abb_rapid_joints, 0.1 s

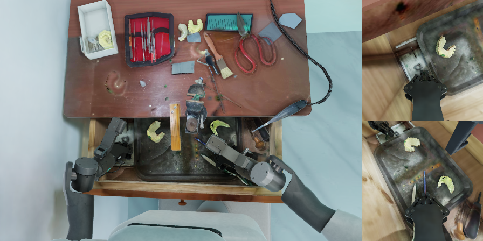R joints -7 41 -51 -111 13 34 7, 235 -31 -133, 32 54 -78, 86 -51 0, 6. L joints 36 17 -9 -115 14 49 -37, 256 274 -137, 38 -17 -91, -40 -91 0, 9. Camera 166 -68 952, 16 14 -98, 1 -99 -14
T_ROB_R: MoveAbsJ [-7.1,41.1,-50.7,-110.7,12.9,34.5,6.7], vmax, fine, tool0;
T_ROB_R: g_MoveTo 5.7;
T_ROB_L: MoveAbsJ [35.9,16.9,-8.9,-115.4,13.7,49.1,-37.1], vmax, fine, tool0;
T_ROB_L: g_MoveTo 8.6;

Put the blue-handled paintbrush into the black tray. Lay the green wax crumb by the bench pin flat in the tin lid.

T_ROB_R: MoveAbsJ [-6.8,40.8,-51.1,-109.5,12.5,33.6,7.1], vmax, fine, tool0;
T_ROB_R: g_MoveTo 18.1;
T_ROB_L: MoveAbsJ [35.3,16.9,-8.5,-114.4,13.9,49.1,-36.9], vmax, fine, tool0;
T_ROB_L: g_MoveTo 23.6;
